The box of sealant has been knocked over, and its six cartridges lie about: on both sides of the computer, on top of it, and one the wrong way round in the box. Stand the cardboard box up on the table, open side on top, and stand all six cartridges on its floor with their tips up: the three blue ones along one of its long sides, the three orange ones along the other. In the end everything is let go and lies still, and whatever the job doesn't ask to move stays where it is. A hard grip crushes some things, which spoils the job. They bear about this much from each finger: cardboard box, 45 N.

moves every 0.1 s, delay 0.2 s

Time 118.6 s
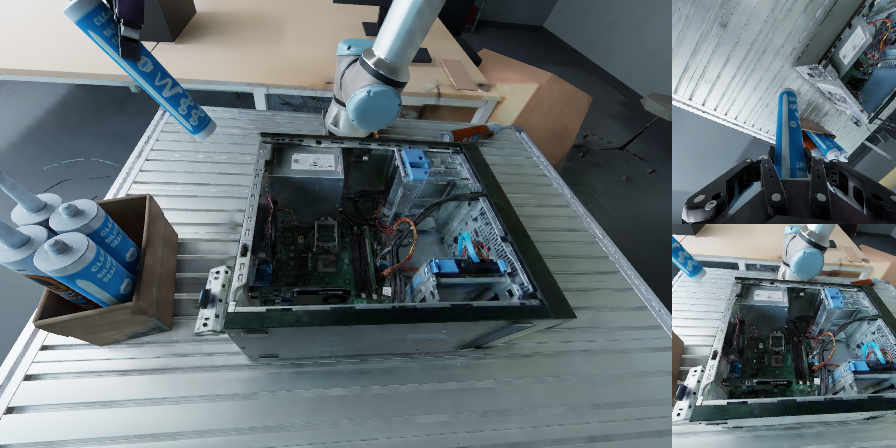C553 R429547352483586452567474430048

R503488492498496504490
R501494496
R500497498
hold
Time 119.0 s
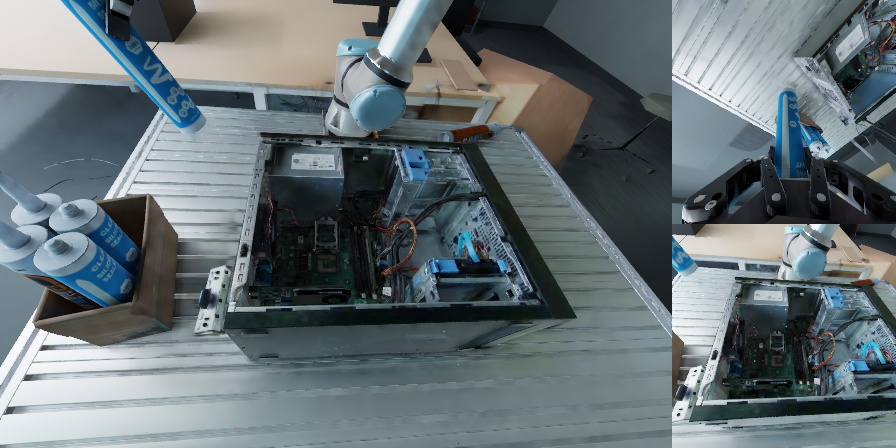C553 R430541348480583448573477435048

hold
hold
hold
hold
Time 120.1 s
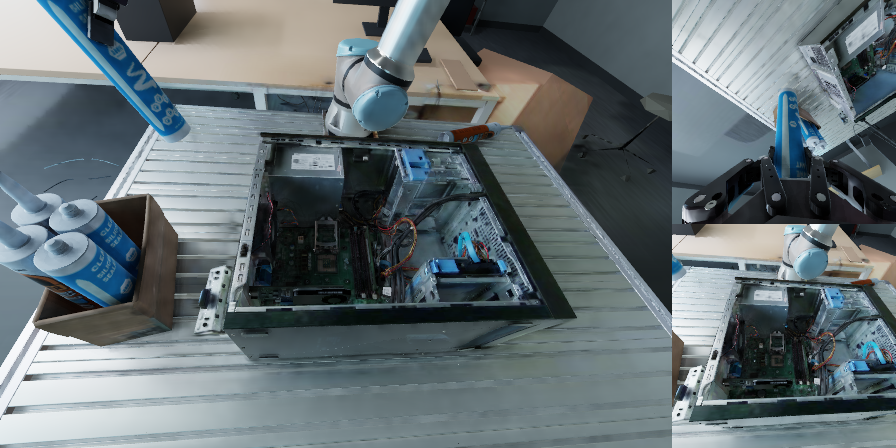C553 R427542338479579443582483445048

R500520415490471521490
R505517432492477517490
R506513455495485511490
R505509473497491506490
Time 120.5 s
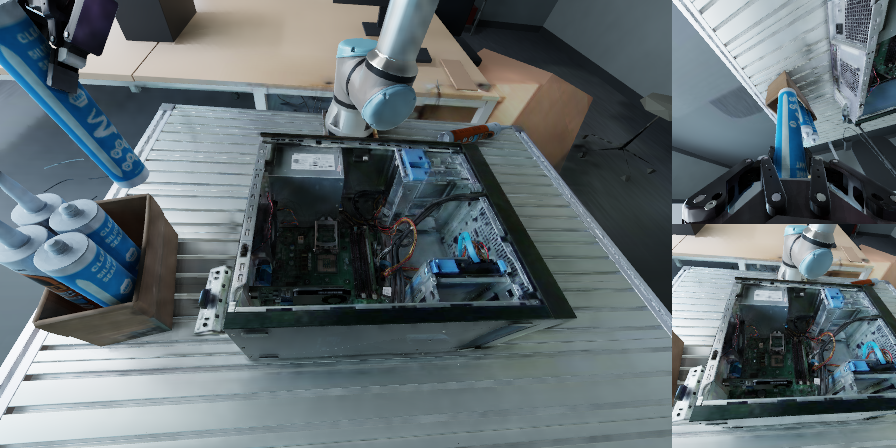C553 R424546317480570431595495468048

R503506486499495503490
R502504493
R501503497
R501502498
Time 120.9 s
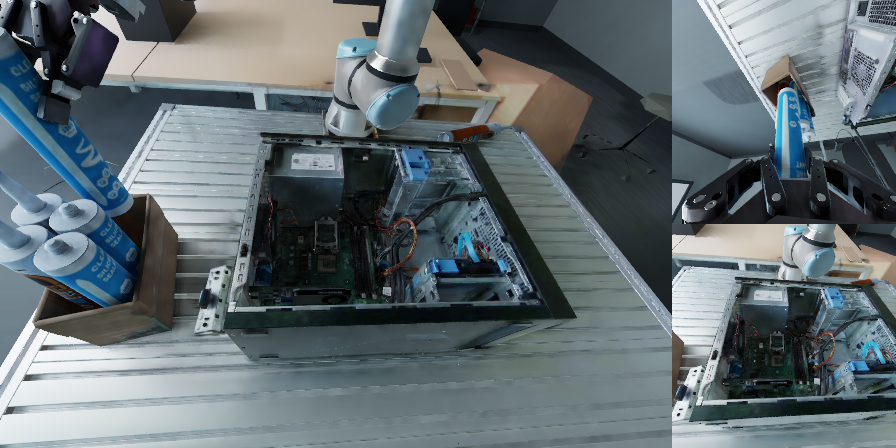C553 R425548311482567428597500476048

hold
hold
hold
hold
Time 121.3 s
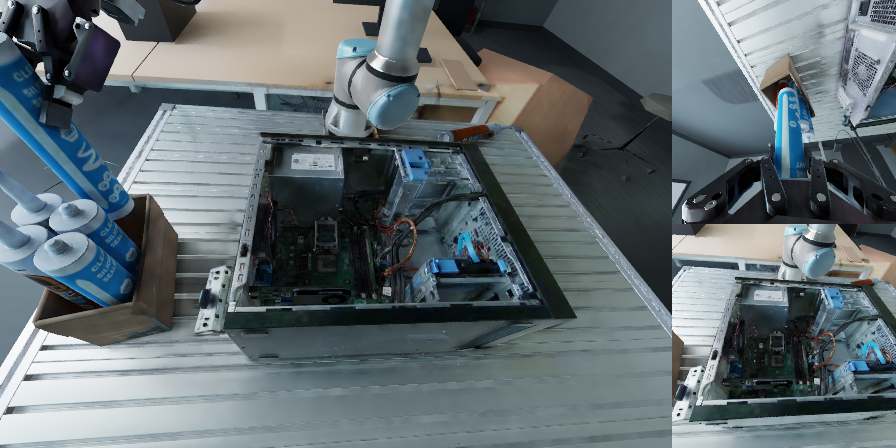C553 R426548310483567428597500477048

hold
R498502495
R497504490
R496504489
R497510491
R498515494
R499519497
R500523499
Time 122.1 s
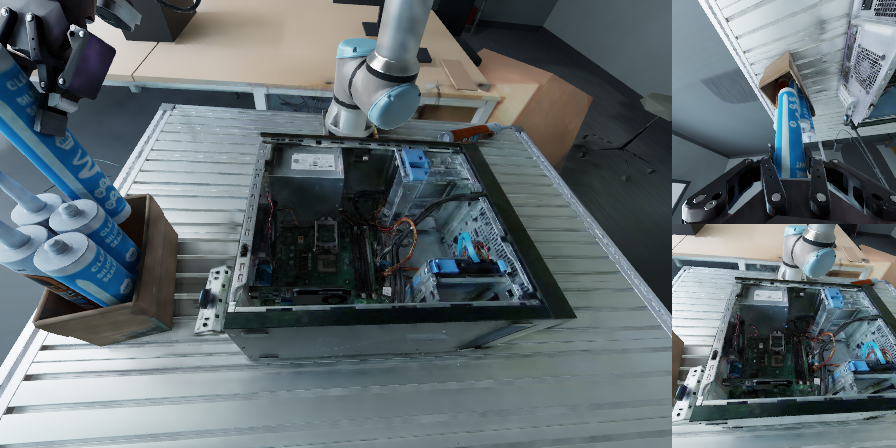C553 R425550308482567428597500477048

R500523500
R501524500
R501524500
R501525500
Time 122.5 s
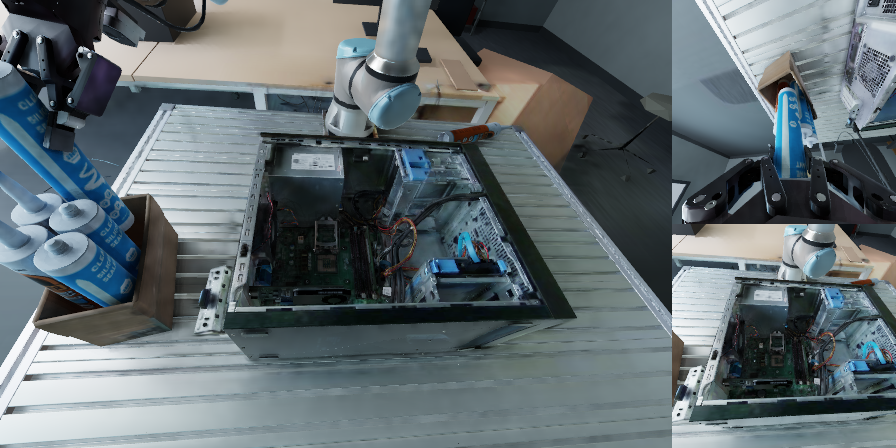C553 R425555307482567428597500477048

R502526500
R502526500
R502526500
R502522500
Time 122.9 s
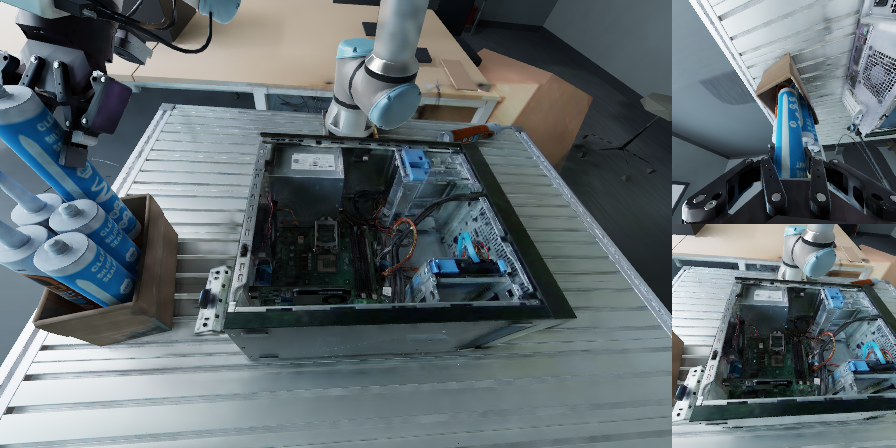C553 R425560307482567428597500477048

R502522500
R502522500
R502523500
R502525500
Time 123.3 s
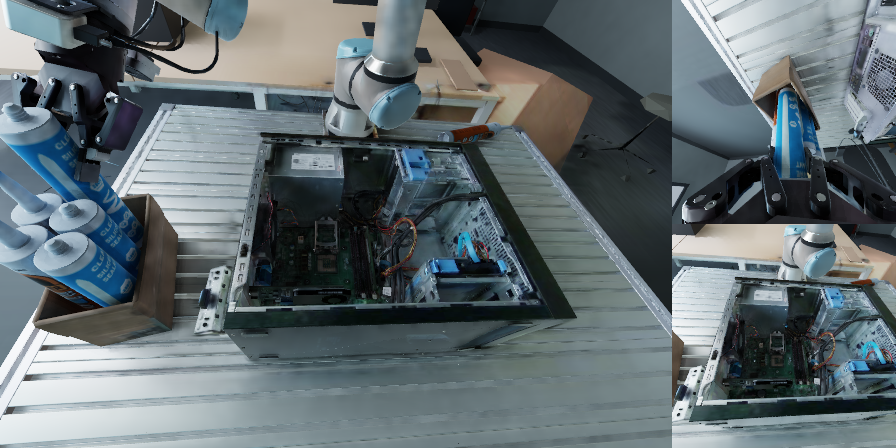C553 R425566307482567428597500477048

R502526500
R502526500
R502521500
R503521499
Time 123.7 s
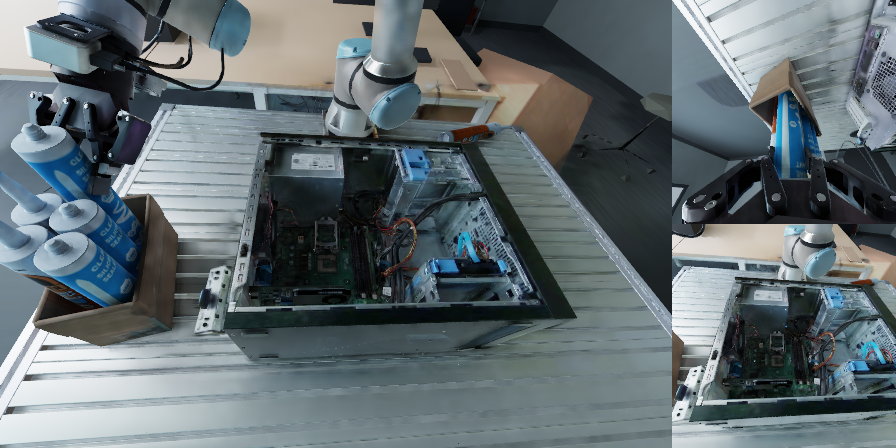C553 R425571307482567428597500477048

R504521498
R505523497
R506524497
R505524498
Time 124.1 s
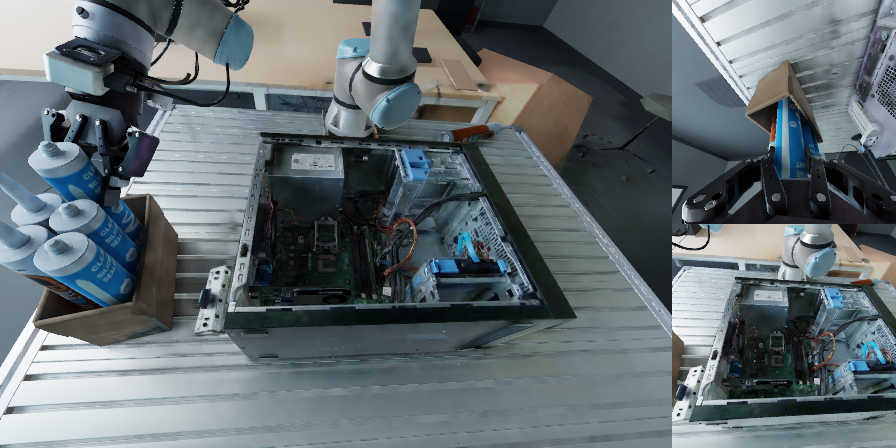C553 R426576306482567428597500477048

R504523499
R503519499
R502516500
R501512500
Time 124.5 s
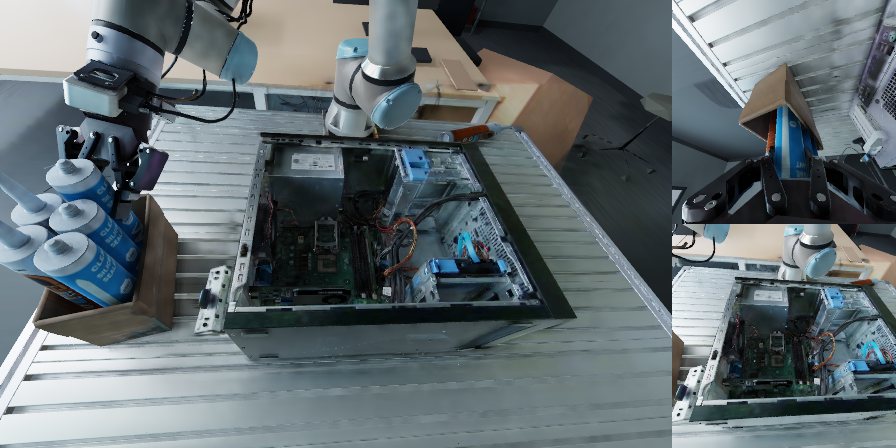C553 R427581306482567428597500477048

R501509501
R501506501501500499529
R501505501501500499529
R501504501501500499529
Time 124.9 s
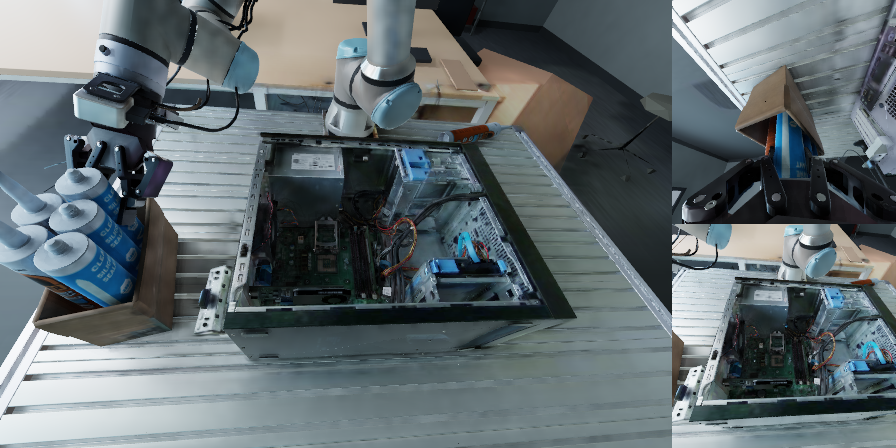C553 R427584305482567428597500477048

R501503501501500499529
R501497504500500500525
R502492507500500500509
R502486510
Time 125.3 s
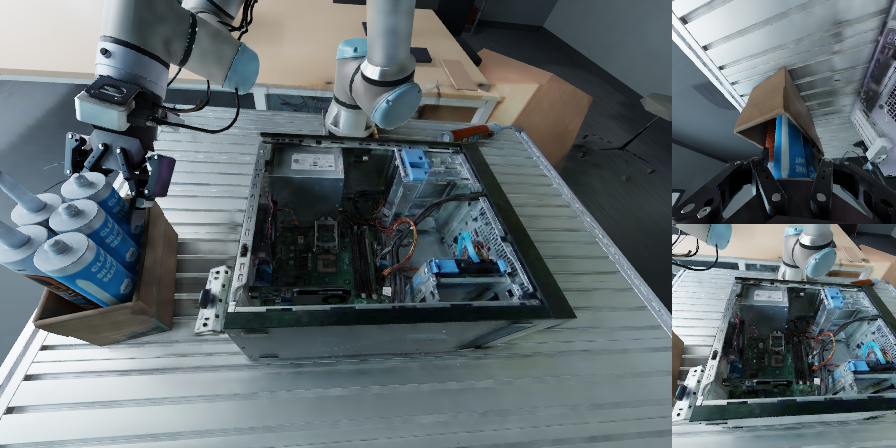C553 R427584306483568428597500477077

R503482513
R502484511
R503484512
R503483513
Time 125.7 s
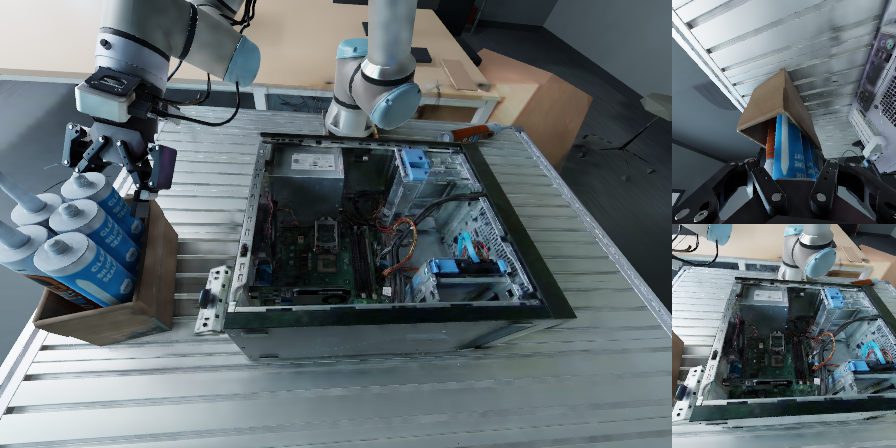C553 R428582308483568428597500477077

R503481514
R503480514
R503483512
R503483512
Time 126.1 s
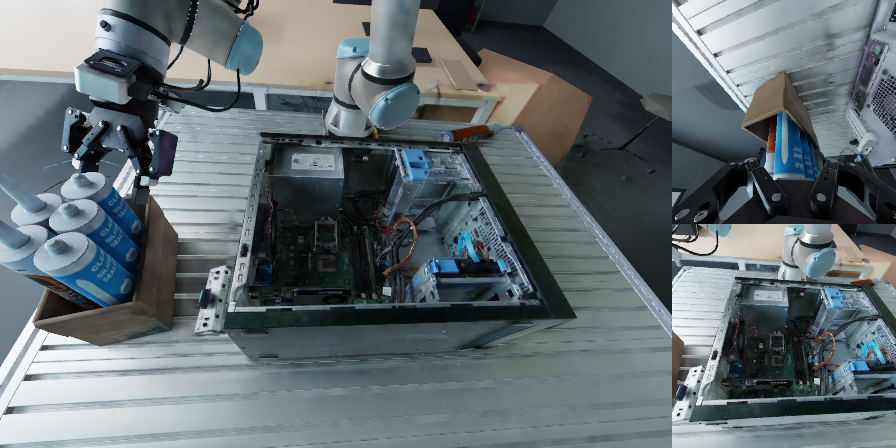C553 R429578311483568428597500477077

R503483512
R503482513
R503480514
R503484512
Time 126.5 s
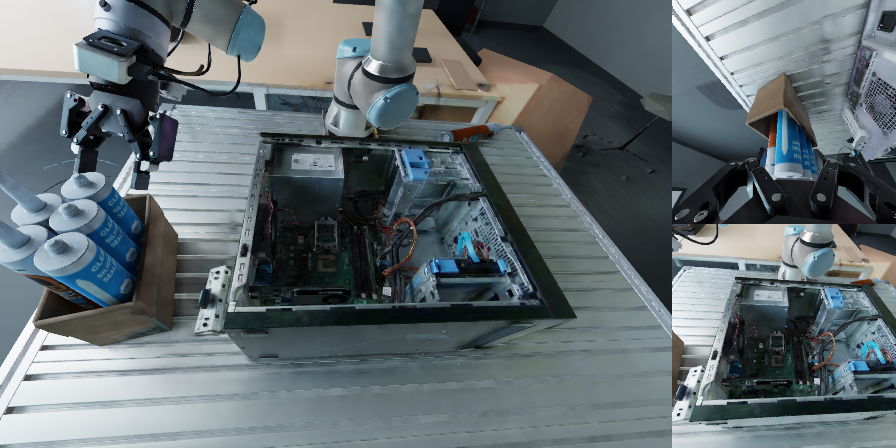C553 R429574314483568428597500477077

R502488509
R501492506
R501495503
R500497502
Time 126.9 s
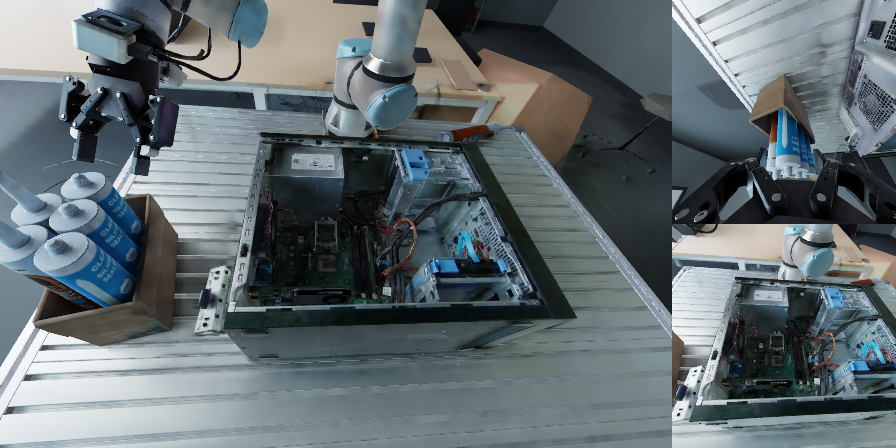C553 R430570316483568428597500477077

R500498501
hold
hold
hold
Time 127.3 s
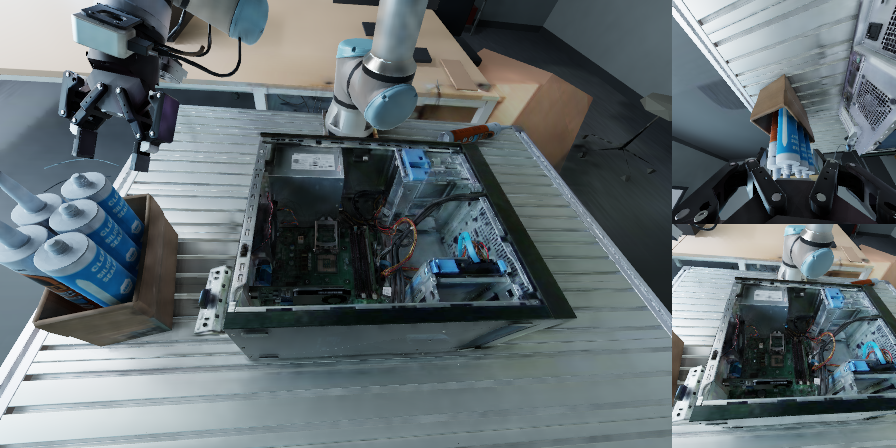C553 R430570317483568428597500477077

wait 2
R505497498501499500500
R520486493502497500500
R544471486503494499500
R572454481505491499500
R601438482507488499500
R587448486506490500500
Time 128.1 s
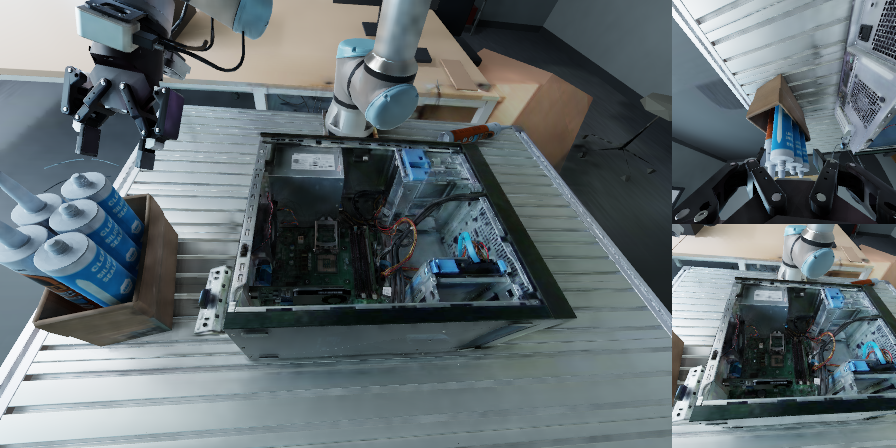C553 R436565315485569429598500480077

R605441494507488500500
R620437504508487501500
R599449507506490500500
R612446518507488501500
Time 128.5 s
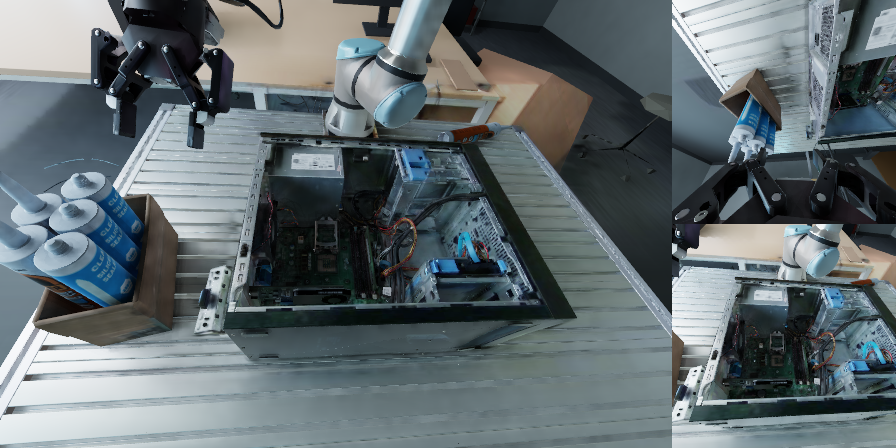C553 R460552311492573432599500489077

R616448529507488501500
R592459526506490501500
R593461533506490501500
R583467535505491501500
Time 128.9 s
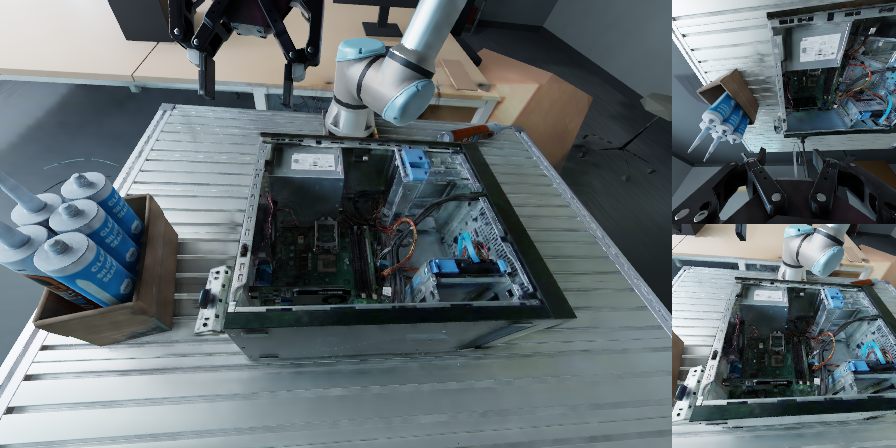C553 R487539315499577436600501499077

R568474532504493501500
R548482524503495501500
R529489516502497501500
R515494508
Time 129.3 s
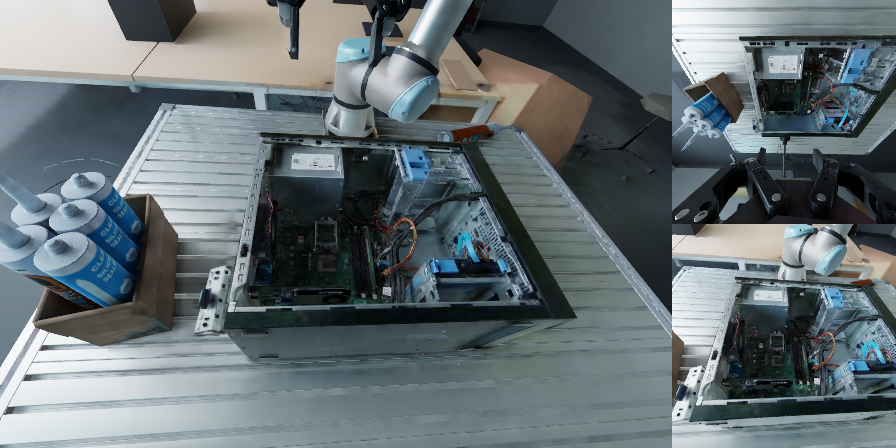C553 R506531323502579439600502506077

R507496504
R504498502
R502498501
hold
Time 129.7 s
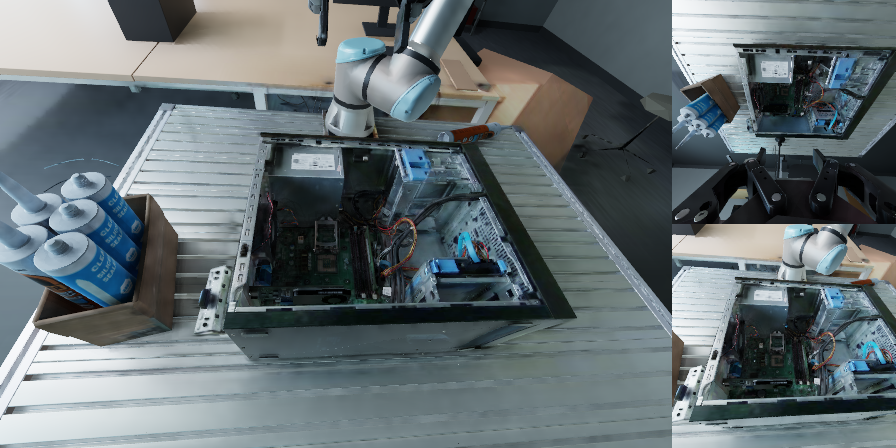C553 R509530325503580440600502507077

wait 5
R501502499
R506504498501498499500
R515508497503496499500
R526514495506493498500
R539520494509490498500
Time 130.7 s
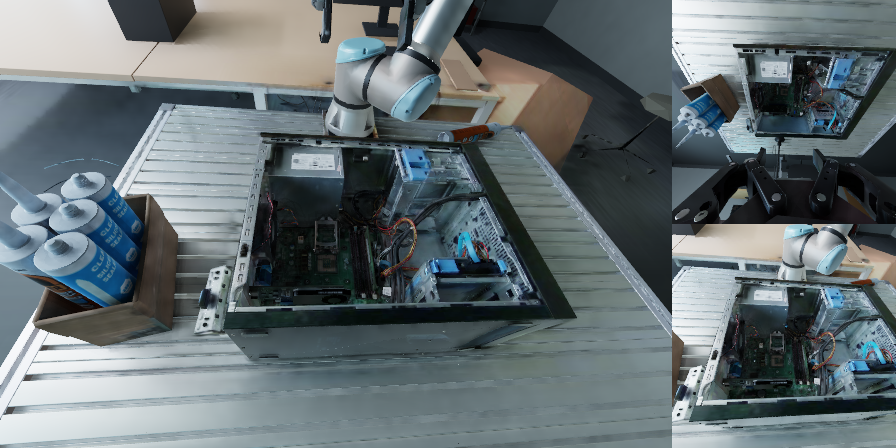C553 R510530325503580440600502508077

R552525494512486498500
R564531495514483498500
R576536498517480498500
R587541503519477500500
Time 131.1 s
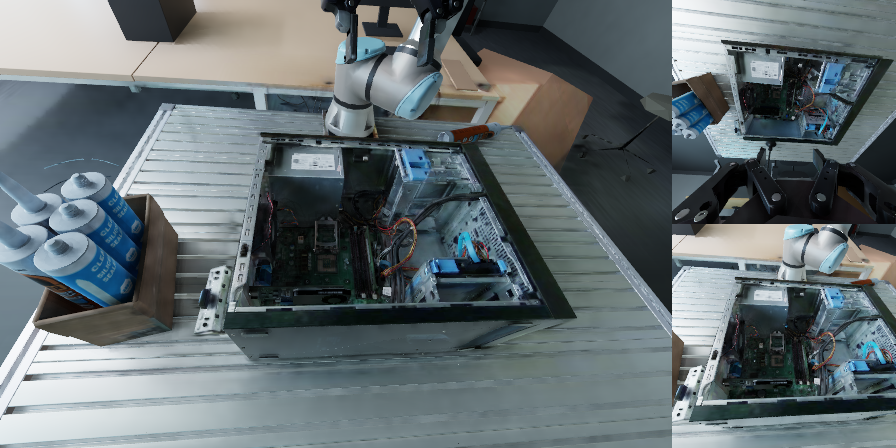C553 R520535323510584447599499517077

R597545509522475501500
R605549517523472504500
R612552526525470506500
R617555537525467509500
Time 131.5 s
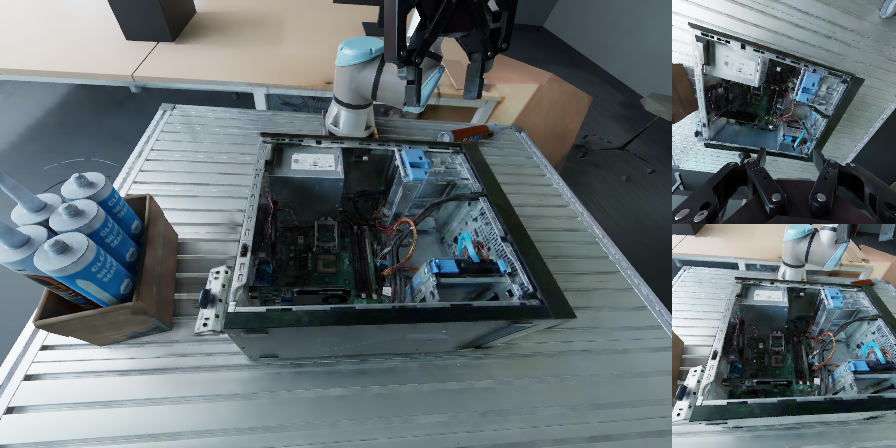C553 R541545324519591464593495535077

R590543532519474508500
R591544541519473511500
R592546551519471513500
R600551565520467517500
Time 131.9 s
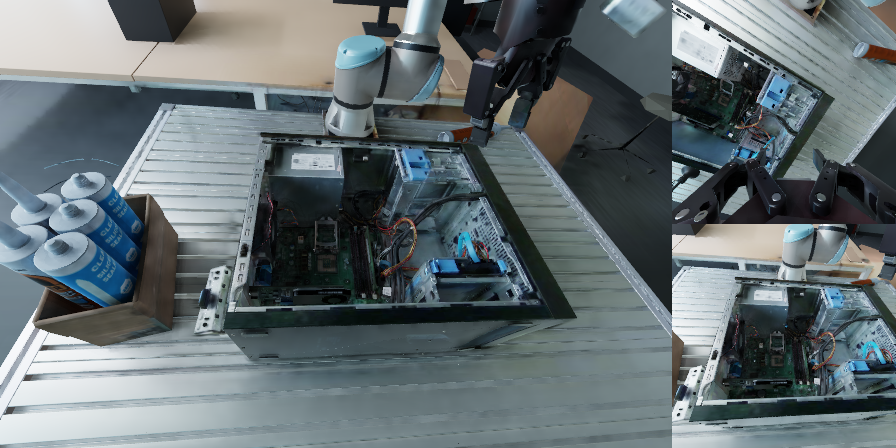C553 R567557331519597487583491556077

R579541555515473514500
R580543566515470517500
R578545576513468519500
R581549590513464522500
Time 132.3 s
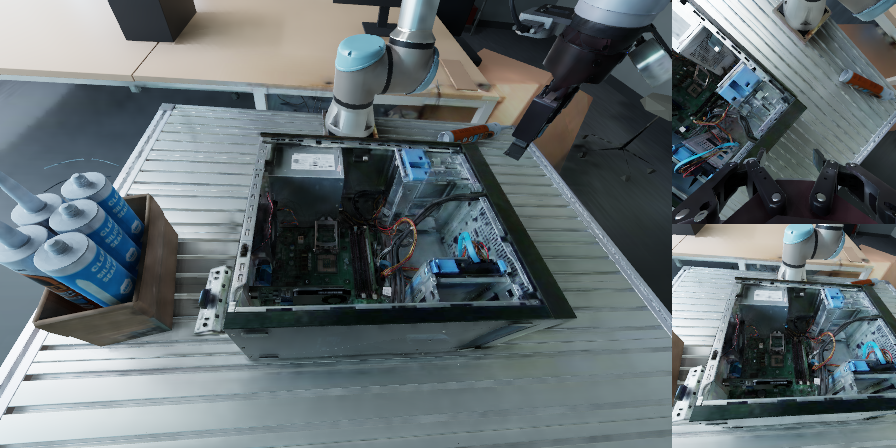C553 R589567345508600505568491573077

R563539574510471518500
R560540582509469520500
R555541589507468522500
R554544601505464524500
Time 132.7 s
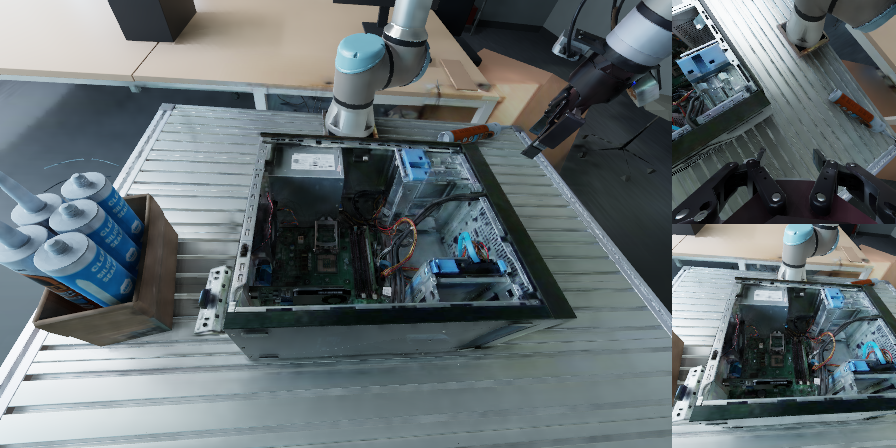C553 R606578364489598515547492588077

R550546610503461526500
R536535586502469520500
R530534587500469520500
R524533587499469519500
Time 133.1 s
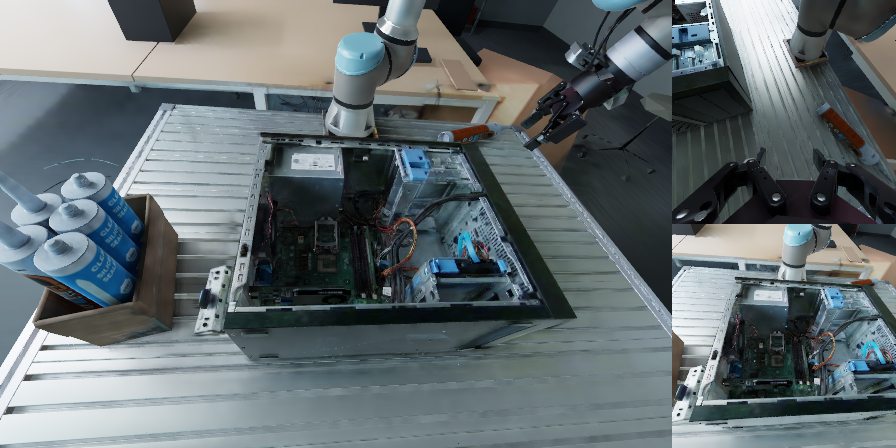C553 R619588387466593512521495598077

R520534591497468520500
R516534593496467520500
R511532589495468519500
R506530582495470517500
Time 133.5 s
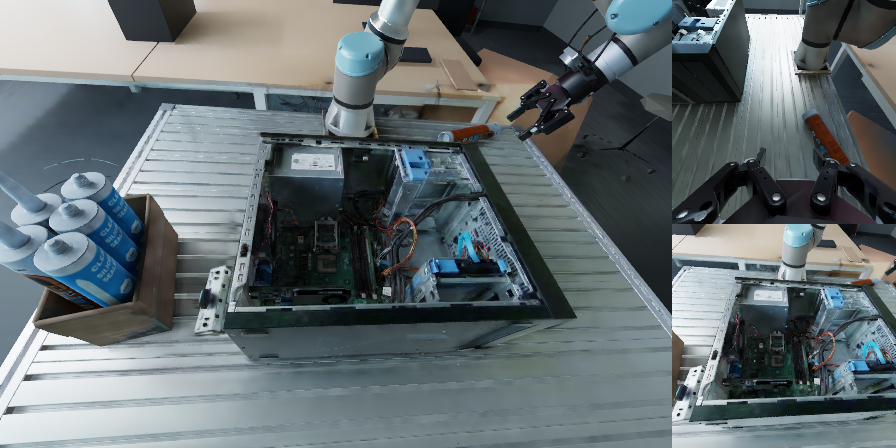C553 R625596408450586500496497600077

R502526573495473515500
R500522561495477512500
R499517549496482509500
R498512535496487507500
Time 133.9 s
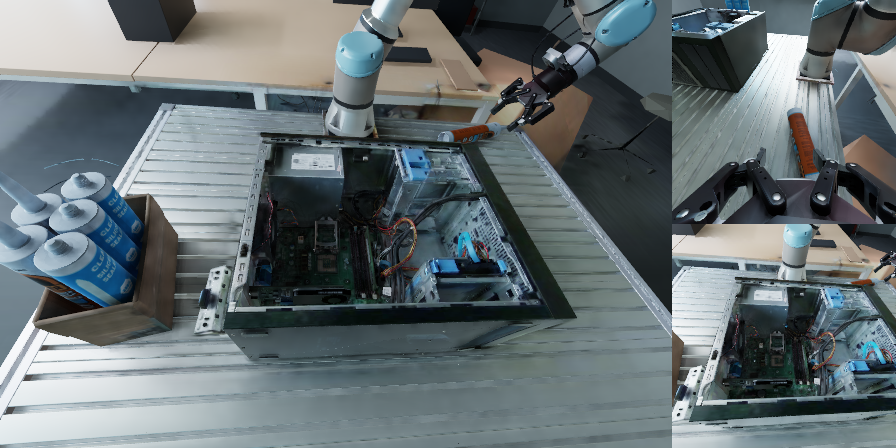C553 R627603427440578484472499596077

R498508522498492504500
R499505512498495503500
R499503506
R500502503
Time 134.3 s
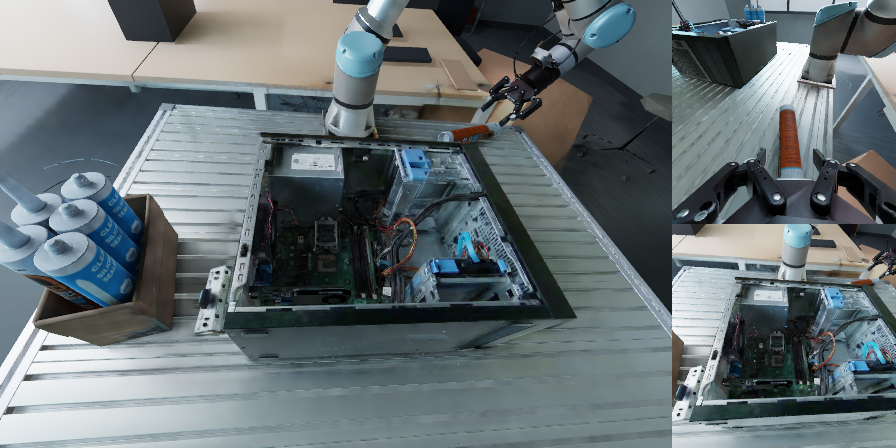C553 R626605435438575475462500593077

hold
hold
hold
hold
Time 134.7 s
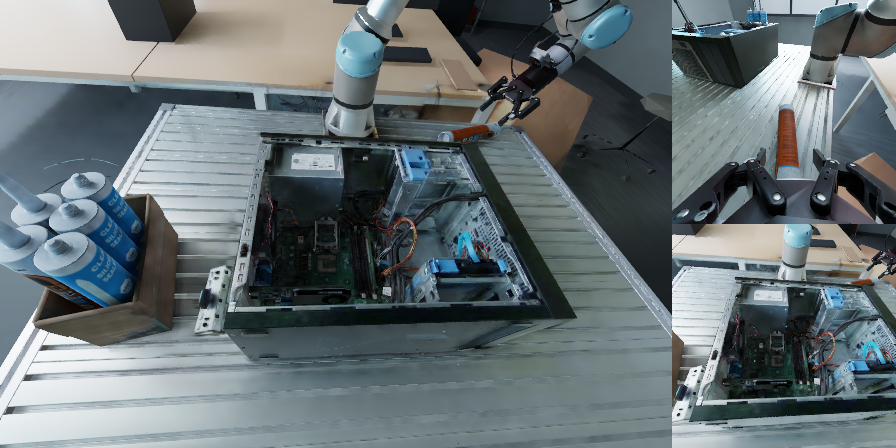C553 R626606436438574474461500592077

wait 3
R500506499
R500512499
R500517498
R499516498
R499518498
R499519498
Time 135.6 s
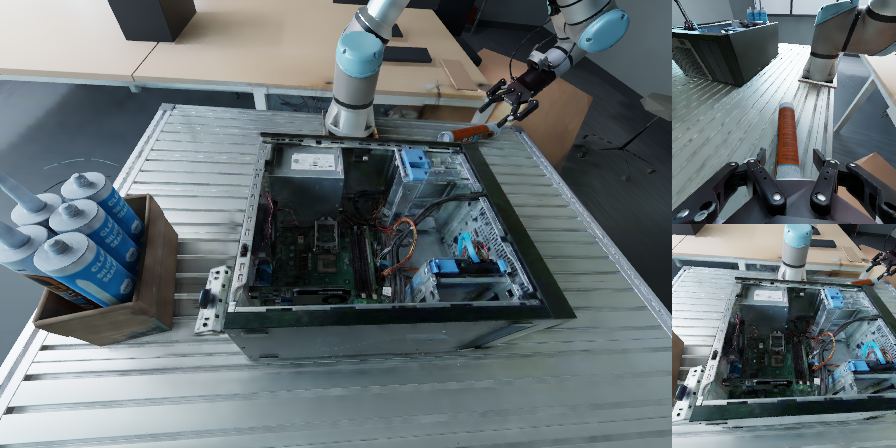C553 R627608436438574474461500592077

R500522498
R500518499
R500519499
R499519499
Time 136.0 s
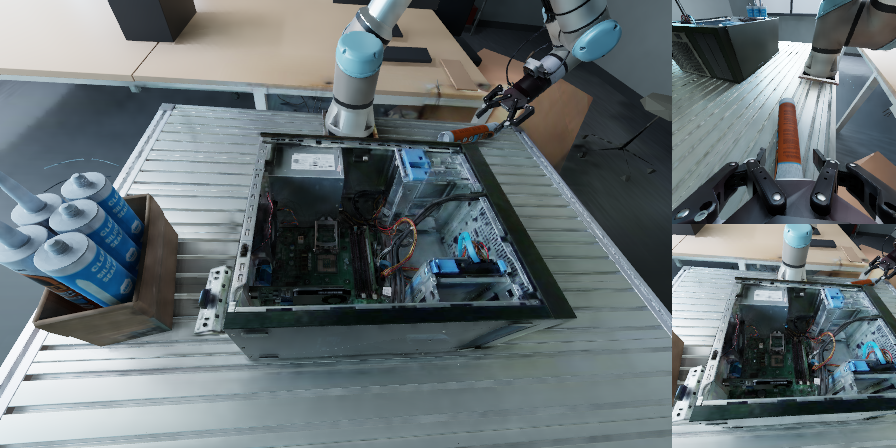C553 R627613435438574474461500592077

R499520499
R499518499
R499515499501500500490
R499513500501500500490
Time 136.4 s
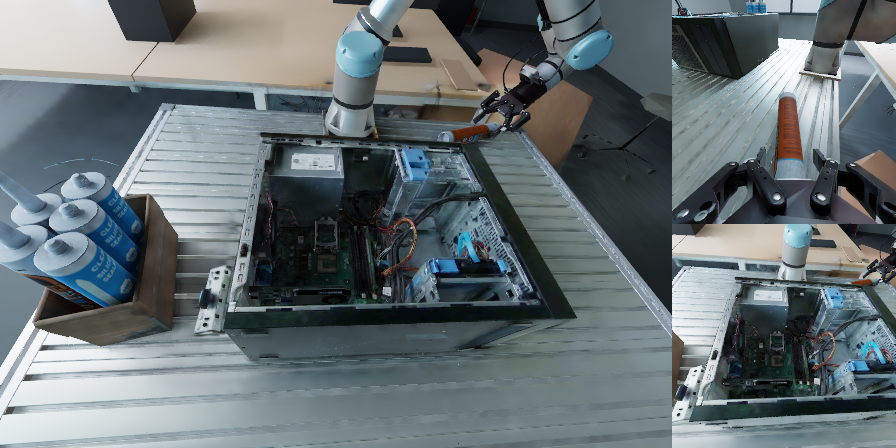C553 R627617435438574474461500592077

R499509500500500500479
R499505500500500500479
R499502500500500500478
R499500500500500500483
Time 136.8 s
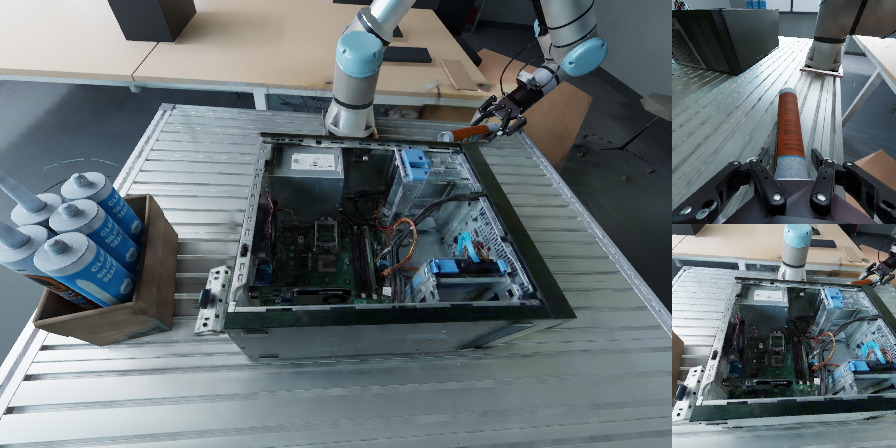C553 R627620435438574474461500592066

R500499500500500500482
R500498500500500500488
R500496500500500500484
R500495500500500500487
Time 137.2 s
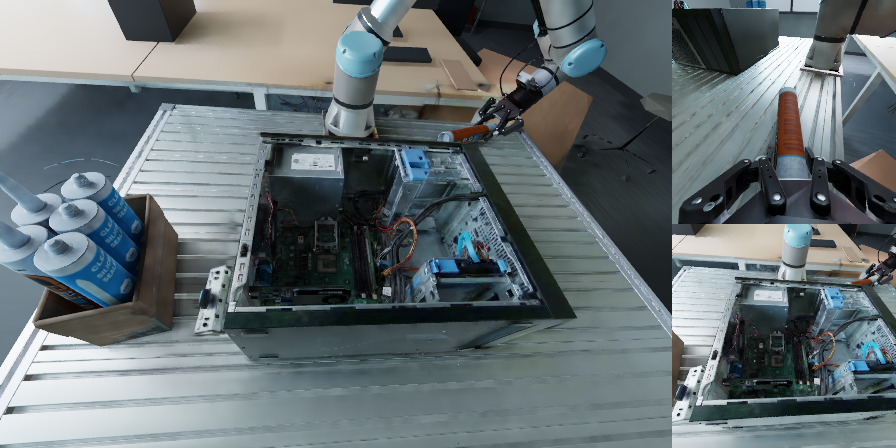C553 R627620435438574474461500592050

R500489500500500500489
R500484500500500499489
R500479500500500499489
R500476500
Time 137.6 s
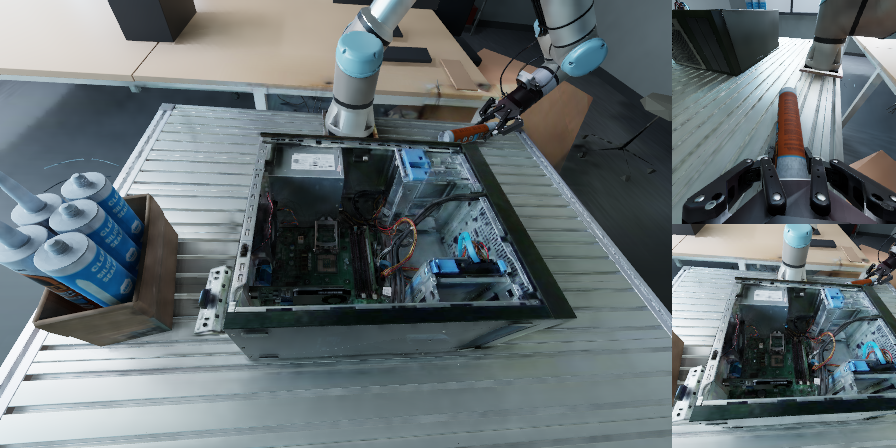C553 R626619435438574474461500592048

R501475500
R501478500
R501484500
R501489500
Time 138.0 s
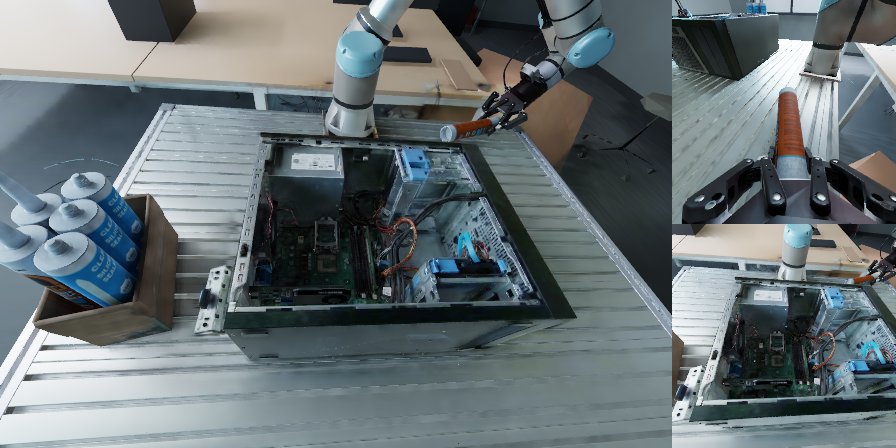C553 R626614435438574474461500592048

R500494500
R500496500
R500497500
R500498500
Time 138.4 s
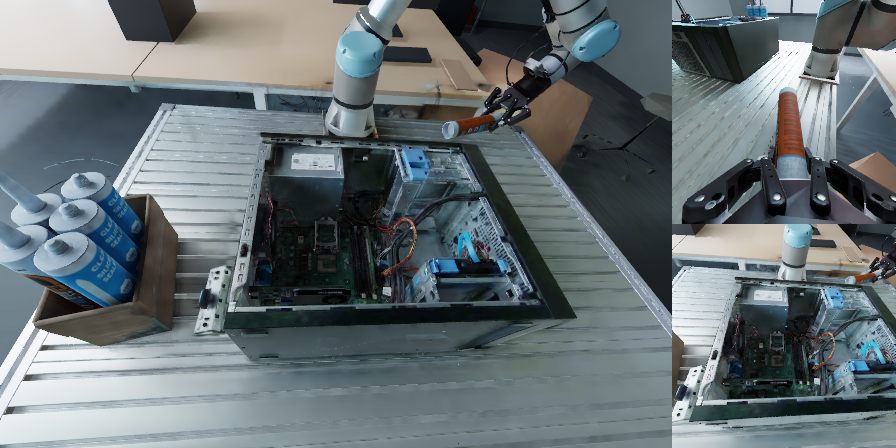C553 R626612435438574474461500592048

hold
hold
hold
hold
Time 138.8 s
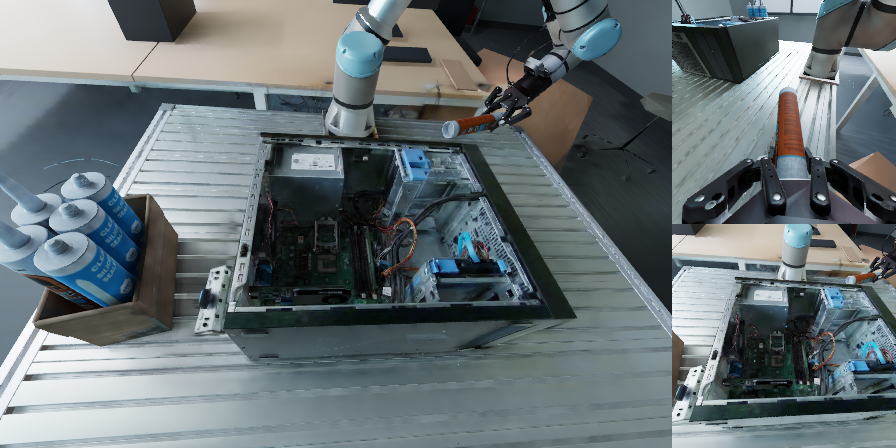C553 R626611435438574474461500592048

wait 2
R499499497
R498495491502502501490
R496489480504505501490
R492482467506509500490
R487473454509513500490
R481466441511517499490
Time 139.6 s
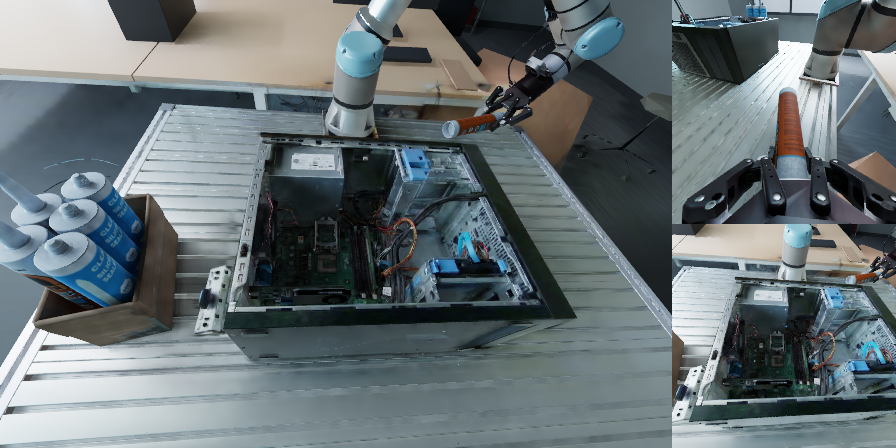C553 R626609432438575477463498593048

R473459431513521498490
R465453423515524497490
R456447419516527495490
R447443417518529492490
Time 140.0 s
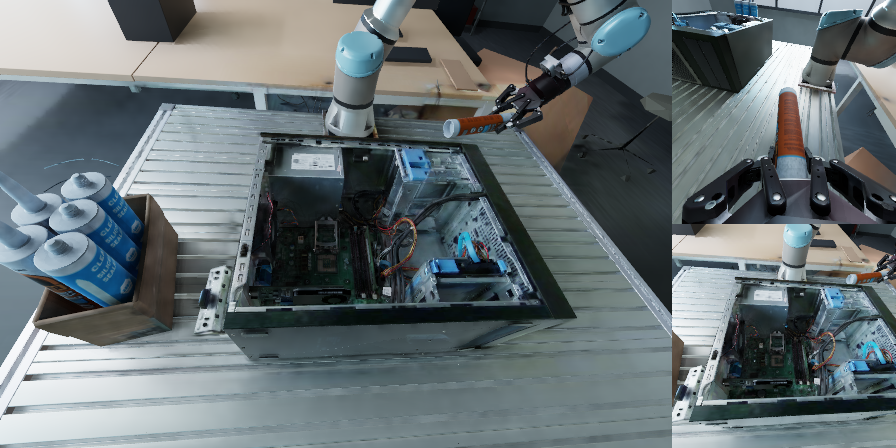C553 R621601418436577493477489597048

R438440418518531490490
R429438422518532487490
R422437428517533485490
R417437436516534483490
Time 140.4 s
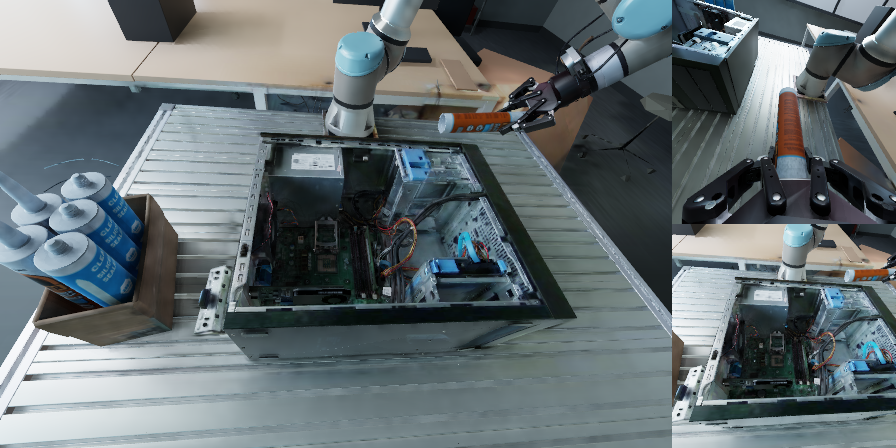C553 R608587398443580520500476597048

R414438446514535481490
R414440456511535479490
R416442466508535478490
R419445475505534477490
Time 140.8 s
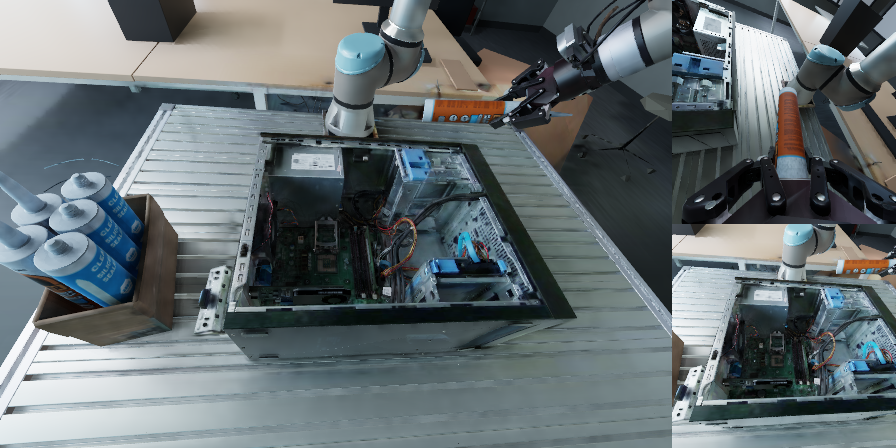C553 R588572382464582545523461589048

R425449483503533477490
R431453490500532477490
R439457495498531478490
R447461499496529480490
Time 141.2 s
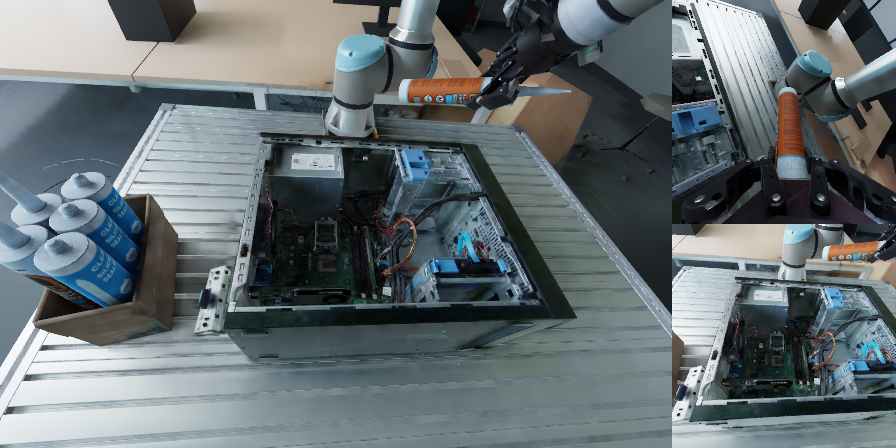C553 R569558376494584554538452579048

R454466501495526482490
R462470503494524485490
R469475503494521487490
R476479503494518489490
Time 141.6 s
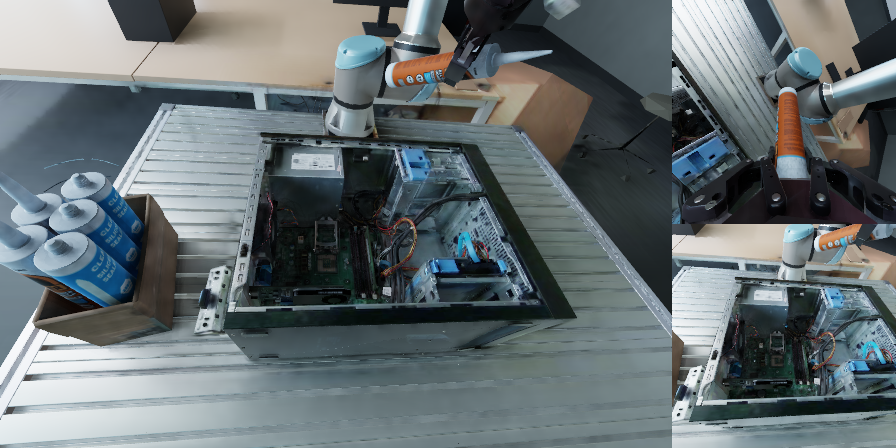C553 R556549376521584550547447570048

R482484503495514492490
R487489502496510494490
R492493501497506496490
R495496501498504498490
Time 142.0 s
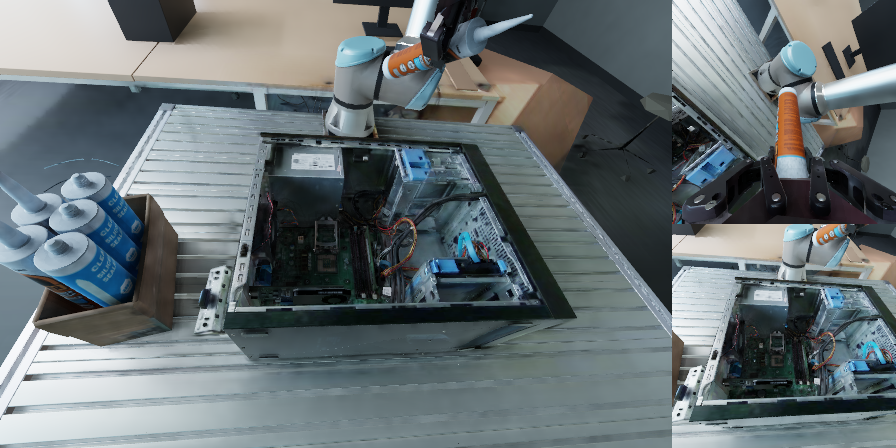C553 R551544376534584542553446566048

R498498500
hold
hold
hold
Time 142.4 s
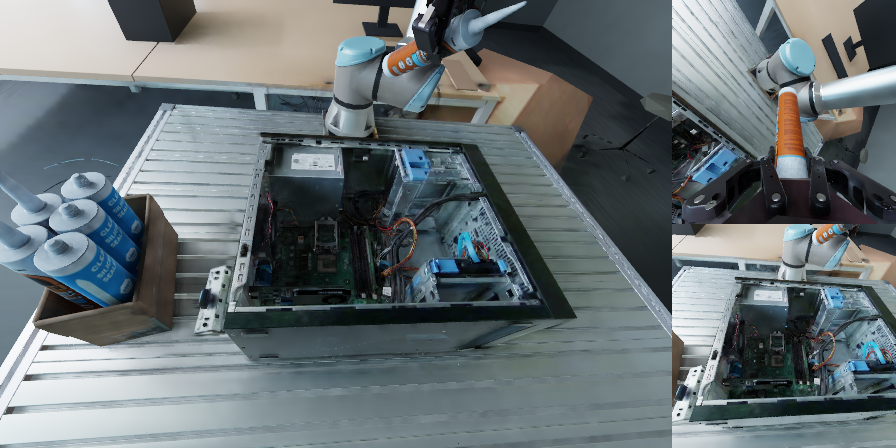C553 R549543377537584539554446565048

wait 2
R497499495500500499490
R489497480497502496490
R476493457493505492490
R456488431488508487490
R430484407481512483490
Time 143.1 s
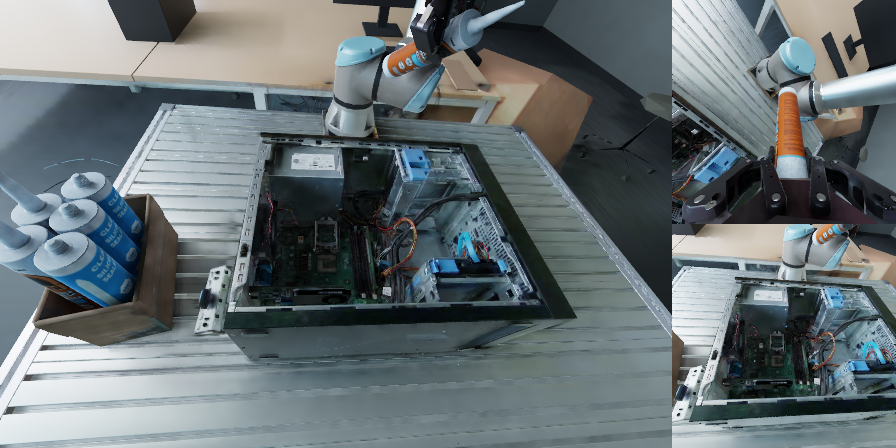C553 R548543374539584538554446565048

R437487421484510486490
R412486411479513486490
R383486406473515486490
R400489425478512489490
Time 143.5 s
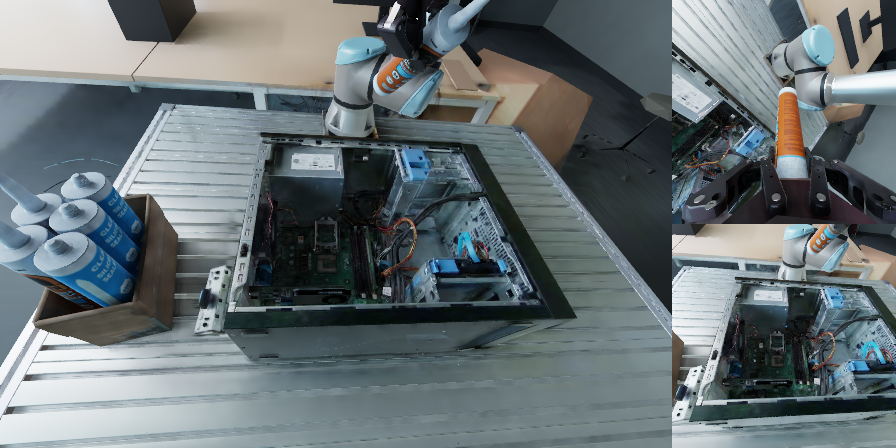C553 R534540355553582523553447567048

R369489423472514490490
R398493446479511494490
R366494447474513496490
R396496464480510498490
